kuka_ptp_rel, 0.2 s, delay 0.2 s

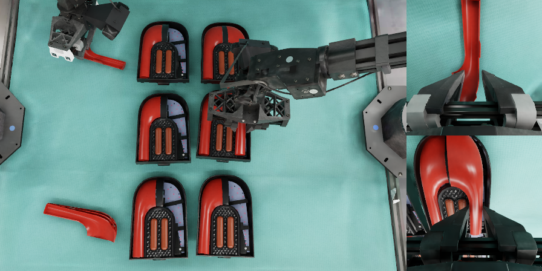R joints -5 11 24 11 54 83, -2 -98 68, -15 3 -99, -7 -100 -2, 19. L joints 46 11 36 -9 55 68, 186 259 23, -23 5 -97, -94 26 24, 26. Camera -192 -10 791, 23 -1 -97, 1 -100 1

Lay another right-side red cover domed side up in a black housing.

R: PTP_REL {A1 -0.03, A2 0.03, A3 -0.09, A4 -0.01, A5 0.02, A6 0.03}
R: GRIP(0.0)
L: PTP_REL {A1 -0.11, A2 0.04, A3 0.11, A4 0.01, A5 -0.08, A6 -0.14}
L: GRIP(21.9)
